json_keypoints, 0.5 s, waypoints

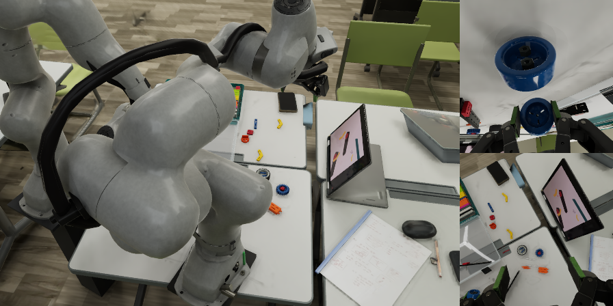R 345 -363 393, 47 1 -88, 0 -100 -1, 87. L 184 -35 45, 53 -22 -82, 37 93 -1, 50. Camera -476 -591 962, 64 34 -69, 48 -88 0
{"right": {"points": [288.8, -364.4, 499.0, 345.4, -309.6, 393.7, 345.0, -417.0, 392.4]}, "left": {"points": [120.6, -8.8, 143.7, 196.5, -2.3, 44.7, 170.9, -67.2, 45.3]}}

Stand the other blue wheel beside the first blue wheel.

{"left": {"points": [119.1, -9.1, 132.4, 188.0, -21.0, 33.8, 177.2, -48.3, 33.9]}}
